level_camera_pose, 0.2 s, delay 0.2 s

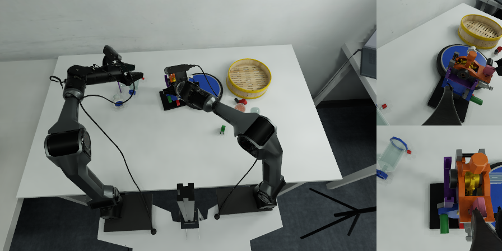R -53 739 574, -21 71 67, 96 3 27, 18. L -215 658 585, 72 46 51, 63 -13 -77, 54. Camera 924, -1 89 46, 100 1 0
R487685393479571567596503527018 L446664396572546551563487423054

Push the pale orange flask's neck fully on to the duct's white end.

R491684392481574565595497531036 L446664396572547551563487423055
